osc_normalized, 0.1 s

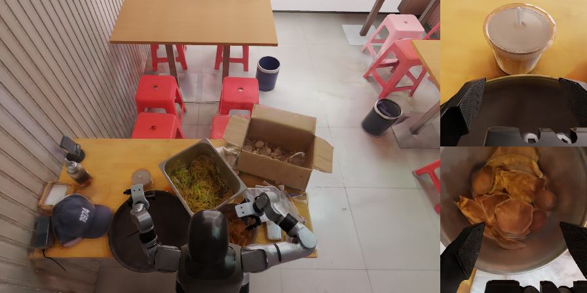R 184 -126 114, -13 47 -87, 96 28 1, 82. L 316 313 70, 77 16 -61, 21 -98 2, 82. Camera -151 -12 1193, 54 -1 -84, 0 -100 2

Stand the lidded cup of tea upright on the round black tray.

[-0.004, 0.005, -0.014, -0.019, 0.002, 0.031, -1.00, 0.009, 0.001, -0.001, 0.002, 0.010, 0.016, -1.00]
